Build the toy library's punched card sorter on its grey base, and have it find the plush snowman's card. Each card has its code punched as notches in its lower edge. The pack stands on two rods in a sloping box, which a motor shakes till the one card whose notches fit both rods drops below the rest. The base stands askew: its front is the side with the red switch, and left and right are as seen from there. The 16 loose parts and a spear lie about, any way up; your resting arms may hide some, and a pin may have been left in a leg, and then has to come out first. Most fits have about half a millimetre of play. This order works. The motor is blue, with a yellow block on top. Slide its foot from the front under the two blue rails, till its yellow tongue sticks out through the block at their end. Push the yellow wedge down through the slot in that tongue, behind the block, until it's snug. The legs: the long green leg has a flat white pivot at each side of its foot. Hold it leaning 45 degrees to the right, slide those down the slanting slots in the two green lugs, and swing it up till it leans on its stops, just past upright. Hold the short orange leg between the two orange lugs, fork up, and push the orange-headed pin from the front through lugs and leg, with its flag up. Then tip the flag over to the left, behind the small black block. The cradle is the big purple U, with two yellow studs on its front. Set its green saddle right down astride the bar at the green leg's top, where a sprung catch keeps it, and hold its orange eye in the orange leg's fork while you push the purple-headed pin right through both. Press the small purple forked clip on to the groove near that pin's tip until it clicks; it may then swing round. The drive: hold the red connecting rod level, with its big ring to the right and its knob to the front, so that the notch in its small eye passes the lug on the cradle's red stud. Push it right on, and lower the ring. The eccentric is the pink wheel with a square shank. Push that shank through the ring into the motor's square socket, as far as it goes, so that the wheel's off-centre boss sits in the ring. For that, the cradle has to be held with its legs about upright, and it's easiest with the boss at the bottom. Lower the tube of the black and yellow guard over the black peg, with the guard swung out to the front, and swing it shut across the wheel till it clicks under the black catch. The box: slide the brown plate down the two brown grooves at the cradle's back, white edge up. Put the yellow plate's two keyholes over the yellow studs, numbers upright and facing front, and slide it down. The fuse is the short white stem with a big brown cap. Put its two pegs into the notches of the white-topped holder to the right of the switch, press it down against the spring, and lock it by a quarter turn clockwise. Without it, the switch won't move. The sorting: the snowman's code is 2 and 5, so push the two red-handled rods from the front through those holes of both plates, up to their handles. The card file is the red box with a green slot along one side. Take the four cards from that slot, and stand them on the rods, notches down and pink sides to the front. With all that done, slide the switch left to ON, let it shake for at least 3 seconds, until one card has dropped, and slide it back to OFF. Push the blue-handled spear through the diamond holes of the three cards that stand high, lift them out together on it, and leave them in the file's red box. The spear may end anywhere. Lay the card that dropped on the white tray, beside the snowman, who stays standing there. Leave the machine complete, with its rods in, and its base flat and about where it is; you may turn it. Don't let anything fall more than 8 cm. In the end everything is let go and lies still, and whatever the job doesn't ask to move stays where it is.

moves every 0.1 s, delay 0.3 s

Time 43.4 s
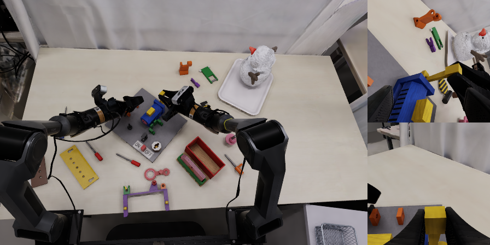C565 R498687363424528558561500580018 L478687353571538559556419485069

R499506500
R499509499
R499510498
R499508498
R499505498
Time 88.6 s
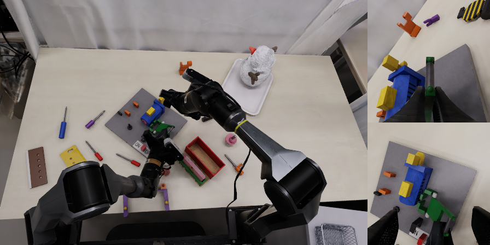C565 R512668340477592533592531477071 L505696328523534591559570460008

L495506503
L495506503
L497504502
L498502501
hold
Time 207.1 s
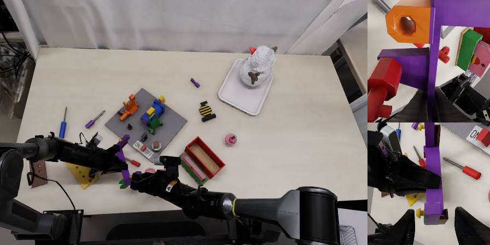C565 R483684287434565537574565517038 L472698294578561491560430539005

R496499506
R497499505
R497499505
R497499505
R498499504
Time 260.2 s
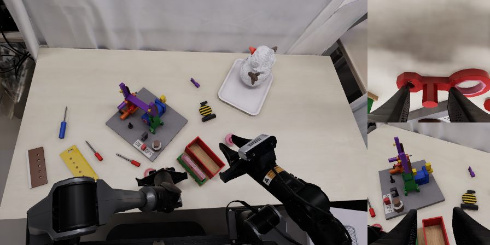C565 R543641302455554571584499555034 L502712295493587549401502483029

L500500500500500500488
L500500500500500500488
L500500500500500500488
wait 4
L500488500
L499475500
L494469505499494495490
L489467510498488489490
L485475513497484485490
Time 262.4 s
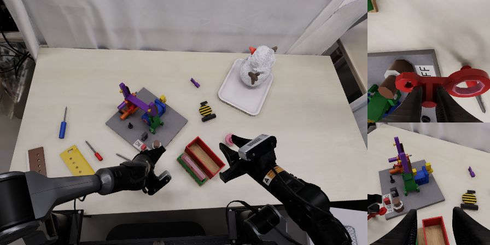C565 R543641302455554571584499555034 L488698304510589544427537442014

R478500538506501502506 L501494507496487483490
R476501540506501502500 L501494506497488484490
R473504538506499503512 L501494506497489484490
R471506536506498503512 L501493506497489485490
R469506534507497504506 L502493506497490485490
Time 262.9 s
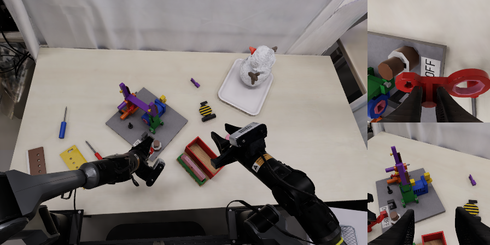C565 R536641313455550574585500552039 L486698308522588543450548428014

R476505524505497503500 L503493505499492488490
R474509521504496503512 L503493505499492488490
R470513520504495503512 L503492506498492487490
R464515523504494504506 L503492508498491486490
R472511516504495503500 L504492506499494489490
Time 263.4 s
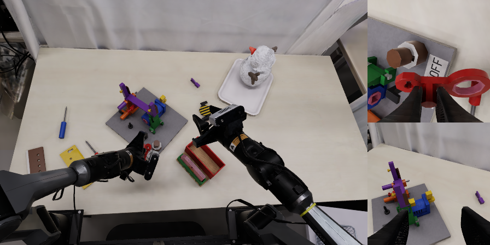C565 R526645326452545575585501553056 L485698309530585543469552420014

R471513513503494504509 L504492506499493488490
R467516511503493506509 L503491507499492487490
R462520512502491507500 L502490509498491486490
R470515507502492505500 L503490507499493489490
R470517503501491506500 L503489508499493487490
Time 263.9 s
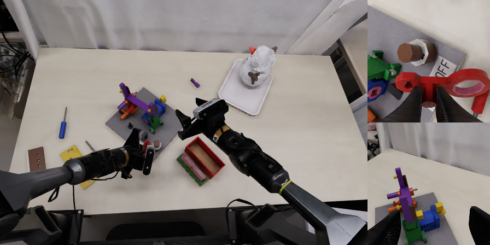C565 R513652334444539573580504559070 L485697312537581545486552416014

R466520500500490506500 L502489509498492485490
R463524499499489507500 L502488510498491484490
R464525496499489508500 L502486511497490482490
R466524494498489508500 L501484512497488480490
R475514494499491506500 L499482513498487478490
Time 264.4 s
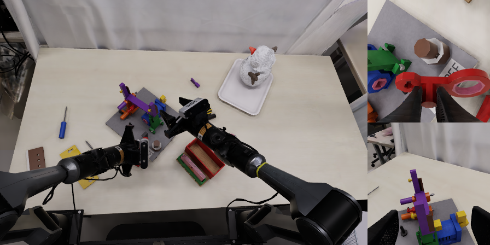C565 R502662336434536566573510567070 L484695315544576548506551414014

R485507495500494504500 L498480514498486477490
R491500496501497502500 L496479515498486476490
R494499497 L495478516498485476490
R495500497 L494479517498485476490
R495500497 L492480518499485477490
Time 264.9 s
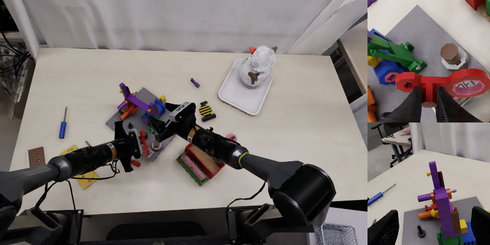C565 R495667335428532561568516572070 L481691319553565554534541416014

R496500498 L490481520498485477490
R497500499 L488484520498485477490
L486489522497485477490
L484492524496485478490
L485504525494487483490
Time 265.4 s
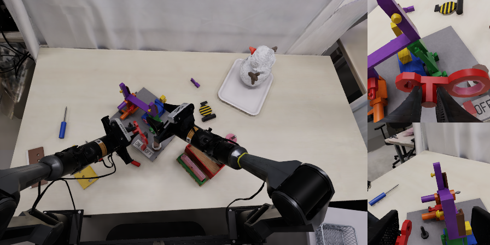C565 R494667334427532560567516573070 L477686325558552563559526424014

L488513523494489489490
L491517521494492493490
L493513520496494495490
L496505516499496495490
L498503513500497496490
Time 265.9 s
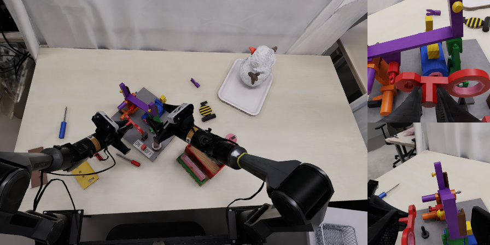C565 R494667334427532560566515573070 L471692333555549568575505435014

L500503511500498497490
L499503511500498497490
L499502510500498498490
L499501510
L500500510501498498490
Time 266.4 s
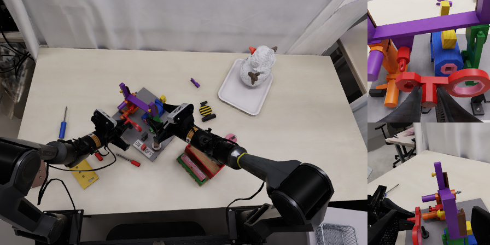C565 R494667334427532560566515573070 L469697336554550567578501437014

L500501510
L500499509501499498490
L500497508502499498490
L501494507502499498490
L502494506502500498490
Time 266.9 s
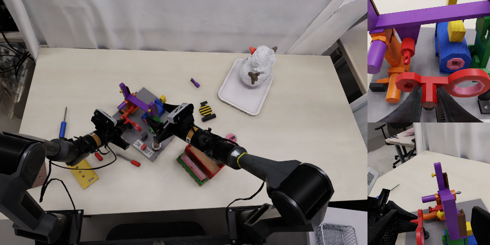C565 R494667334427532560566515573070 L468700337553552567579499439014

L502494506502500498490
L502494506503500498490
L502495504
L502497503
L500498502
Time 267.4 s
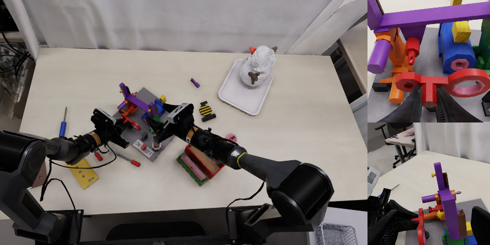C565 R494667334427532560566515573070 L468699338553551568579498439014

hold
hold
hold
L503500502
L506501504
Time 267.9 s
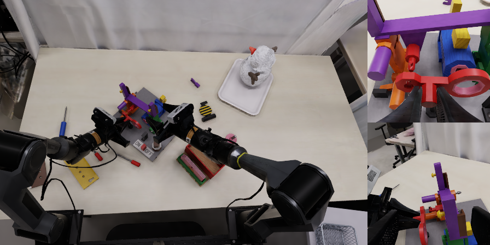C565 R494667334427532560566515573070 L468699339554549568579498439014

L507501505
L506502504
L504502503
L503503502
L503503502
L503502502
L504502502
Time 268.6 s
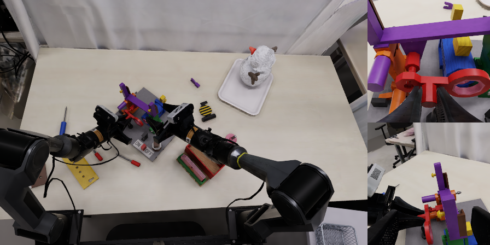C565 R494667334427532560566515573070 L470698341554548569579498439014

L504501503
L505501504
L505501504
L504501502
L502501501
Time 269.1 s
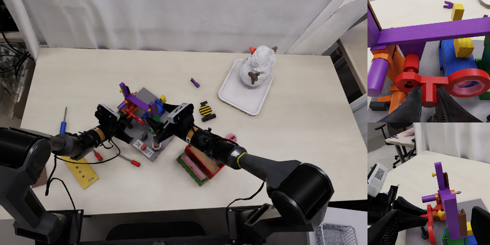C565 R494667334427532560566515573070 L471699343554549569579499439014

L501501500
L501501499
L501501499
L501501499
L501501500
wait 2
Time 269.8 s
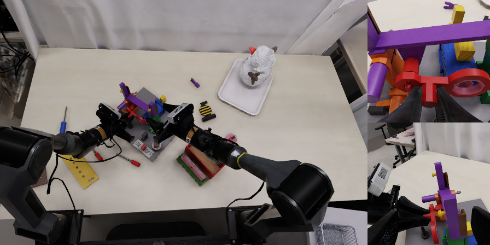C565 R494667334427532560566515573070 L472699343554549569579499439014

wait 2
L501500501
L502500502
L503500503
L503501503
L502501502
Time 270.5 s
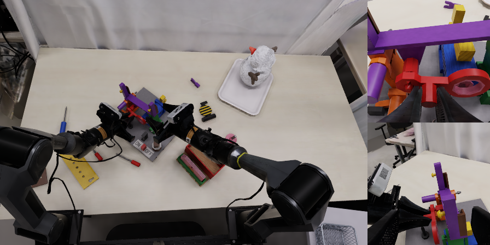C565 R494667334427532560566515573070 L472699344553549569579499439014

hold
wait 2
L500501501502499502490
L500501500504499505490
L500502500506500508490
L500502500508500509490
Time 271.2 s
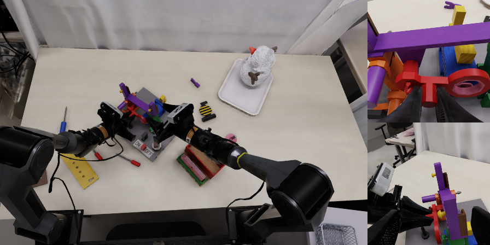C565 R494667334427532560566515573070 L473699344552550569580499440014

L500502500510500513490
L500503500513500515490
L500503500513500516490
L500503501513500515490
L500503500511501513490
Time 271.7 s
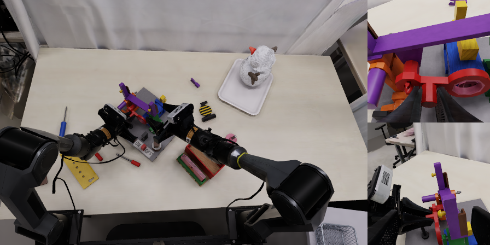C565 R494667334427532560566515573070 L473700345544549575579519442014

L500502500509501511490
L500501500506501507490
L500501500503501504490
hold
hold
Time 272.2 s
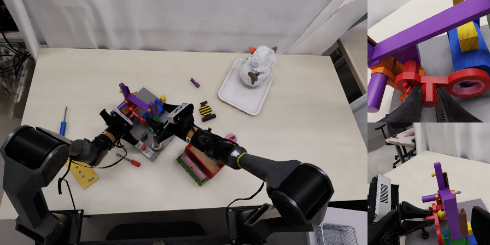C565 R494667334427532560566515573070 L472701345537546581575537445014

hold
L501500500501501501514
L501500500501501501509
L501500500501500500506
hold
hold
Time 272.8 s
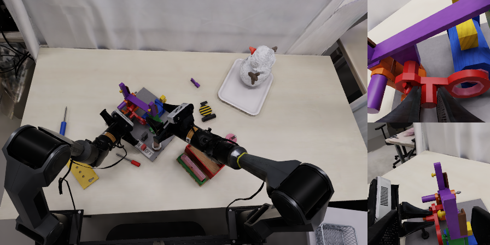C565 R494667334427532560566515573070 L472701345537546581574538444024

hold
hold
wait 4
R506504506499502497500 L496495491
R511508512499504494500 L492491483
R520515519498507489500 L488480478499499499500
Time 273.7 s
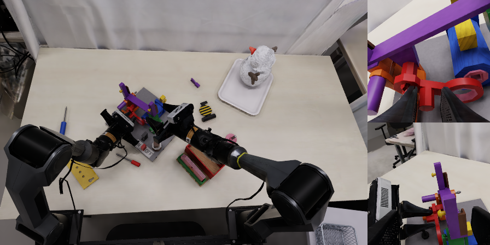C565 R494667334427532560566515573070 L472701345537545581574539445023

R527522524497509485500 L486471477498497497500
R523518519496507488500 L489478484497498498500
R525519517496507488500 L492476490495497497500
R527519517495507487500 L494471494493496496500
R528520517495507487500 L496468496493496495500
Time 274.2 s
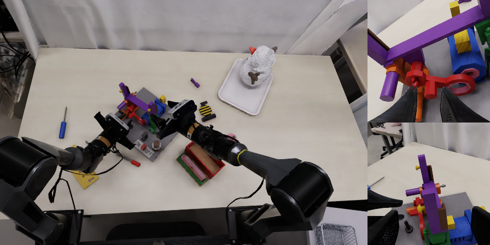C565 R500672340436543564573507568070 L469691338537544582576537446023

R531520517494508486493 L494466495493496495500
R532520515493508486493 L492463493493496495500
R533520514493507486500 L490463491493496495500
R534520512492507486493 L489463488494496496500
R535520509492507486493 L487464484494495496500
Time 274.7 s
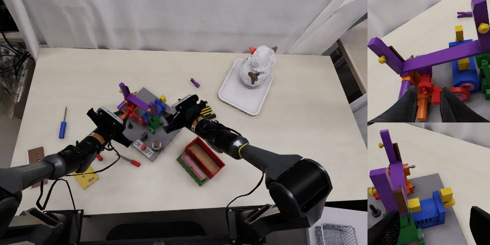C565 R509679346449555566579499562064 L468678336536546581581527448023

R535519508492506486500 L486465482494495497500
R536519506490506487494 L484467479494495496500
R536518504489506487494 L482468477494495496500
R536517502489506487500 L482470475494495496500
R536517500489505488493 L481472473494495496500
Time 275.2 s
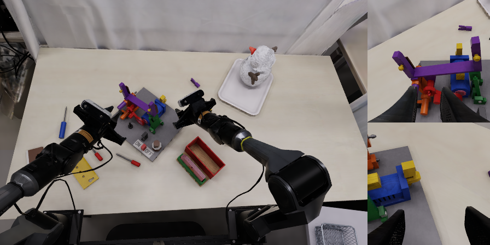C565 R522686350466570563582489556055 L464662329535549580585519451023

R536516498488505488493 L480474470494495496500
R536515496488504488500 L479476470495494497500
R537515493486505488495 L479479468495494497500
R538514490485505489495 L477481466495494497500
R534513490486504490500 L480484470496496498500
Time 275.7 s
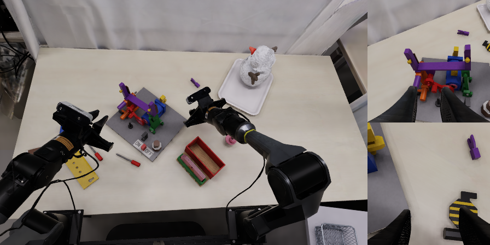C565 R536692351484584553583482553045 L457649317533551579590508457023

R537512486484504490493 L482487471496496499500
R540512482481504490493 L483489472496496499500
R542510477478504490500 L487494481497497499500
R542508473476503491500 L492497490
R538505470476502493500 L496499496
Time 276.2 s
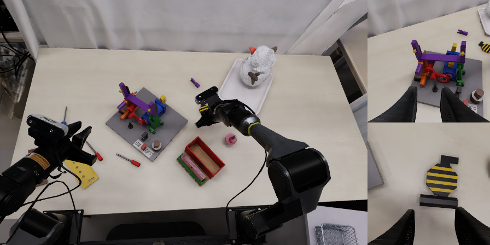C565 R548696348498593537583481553035 L450642306531553579592503462023

R533503470477502494500 L497499498
R524501475481502496500 L497499499
R519500478484502498500 L497499499
R516499480486501499500 L498499499
R515498481488501499500
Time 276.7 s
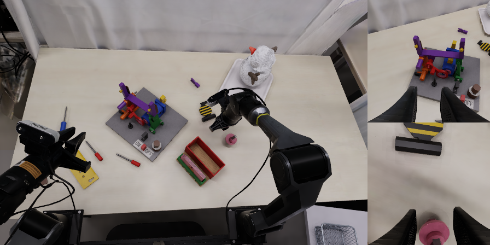C565 R562698338508599509582488555035 L449641303531553579593502462023

R513498483489501499500
R510499486491501499500
R509499488492501500500
R508499488492501500500
R508498487492502500500
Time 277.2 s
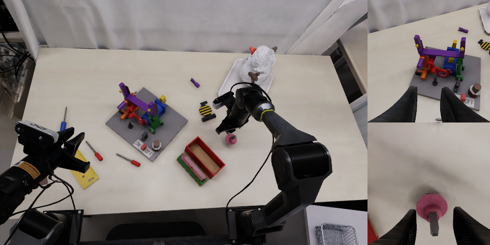C565 R566697333509599496582494557035 L449641303530554579593502463023

R508498487492502500500
R507498489493501500500
R506499491495501500500
R504500493497501500500
R504500495497501499500
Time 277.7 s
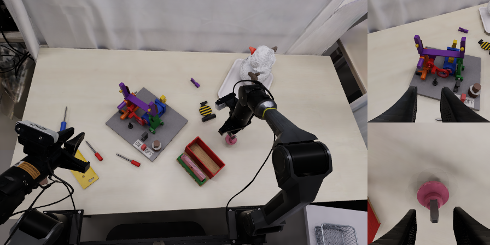C565 R568696331509599489582499557035 L449641303530554579593502463023

R504500495497502499500
R504500495
R503500495
R502500497
R501501498
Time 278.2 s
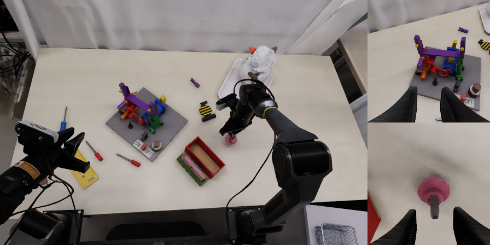C565 R569696330509599487582500557035 L449641303530554579593502463023

R501501499
hold
hold
R501509498501499500500
R502516498
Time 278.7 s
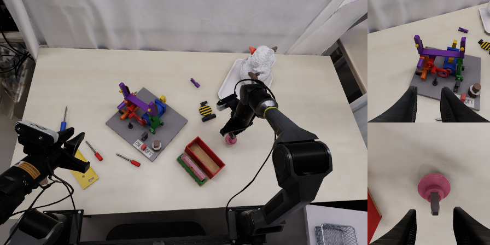C565 R569696329509599486583500556035 L449641303530554579593502463023

R502519498502499500500
R502518499
R502515499
R502513499
R502511499
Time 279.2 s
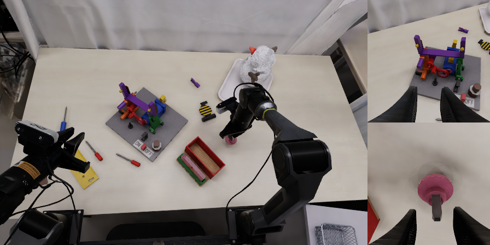C565 R569701328509599486583500556035 L449641303530554579593502463023

R502510499
R503510500
R503511499
R502510500
R502507500
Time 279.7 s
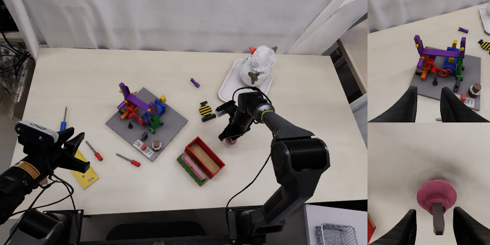C565 R569705327509599486583501556035 L449641303530554579593502463023

R502504500
R502502500
R502502500
R502502500
R502502500
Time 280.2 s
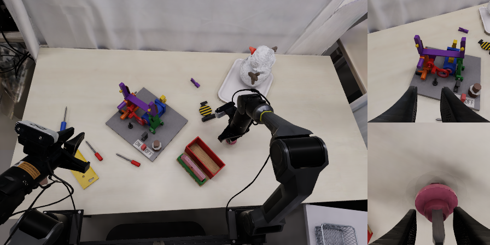C565 R569707328508599487583500555035 L449641303530554579593502463023

R501501500
hold
hold
hold
R500500500501500500465
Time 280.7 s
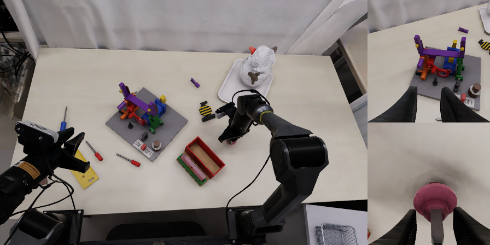C565 R570707327509599487583500556035 L449641303530554579593502463023

R500500500501500501465
R500500500501500501480
R500500500500500500492
R500500500500500500492
R500500499500500500492
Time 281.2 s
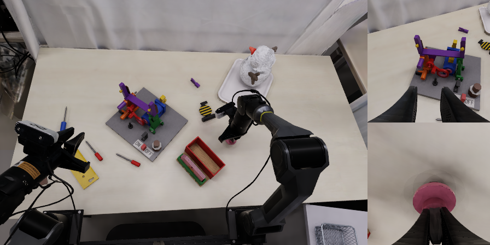C565 R570707328509599488583499556009 L449641303530554579593502463023

hold
R500488499 L499499509503499503500
R499477499499500500492 L498498519506499505500
R502474507505498497492 L499498532510499509500
R505474517511496494492 L501499541512501512500
R504482518512496495492 L500502533509501511500
R503487522515494494492 L504504534510503512500
R502491527519492494492 L508505537512505514500
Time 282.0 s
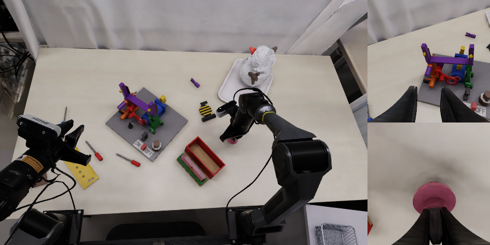C565 R572702328512599490582496557009 L448639311525548584592514464023

R500493521515493496492 L508505529509505511500
R497492522516492496492 L513507527509508511507
R495490524518491496492 L518511529510510512507
R490487528521488497492 L525515529511514513507
R486485530522486498492 L530519527511517514500
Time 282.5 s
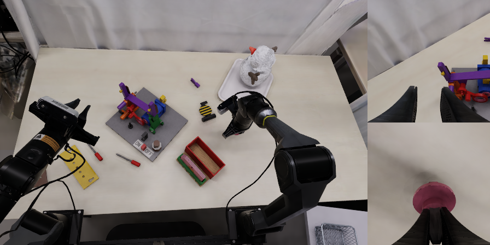C565 R574700336519598510576479561009 L450640324523540589586533463025

R481483528522485500492 L534525520509520513505
R476482526522484502492 L536525514508521511500
R481485518515489502492 L526519507504515506500
R478485515514488503492 L526521502502515504500
R474483513515487504492 L528526499501517504500
